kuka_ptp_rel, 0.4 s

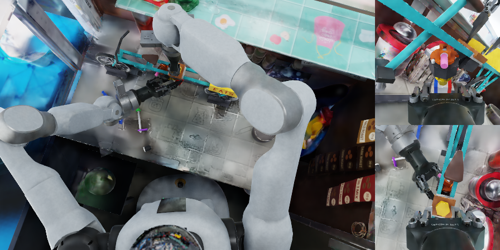R joints 60 88 -110 71 74 -41 -61, 534 -26 214, 0 0 -100, 99 -11 0, 43. L joints 153 56 -61 -91 -135 -30 35, 540 -25 98, 43 -88 -21, -67 -46 58, 51. Camera 160 -41 1182, 17 -1 -98, -6 -100 0

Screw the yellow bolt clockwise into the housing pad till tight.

R: PTP_REL {A1 1.97, A2 -1.11, A3 0.72, A4 1.64, A5 0.15, A6 0.05, A7 -0.43}
R: GRIP(44.3)
L: PTP_REL {A1 -2.95, A2 -3.65, A3 2.75, A4 -3.16, A5 2.24, A6 0.18, A7 0.56}
L: GRIP(52.2)
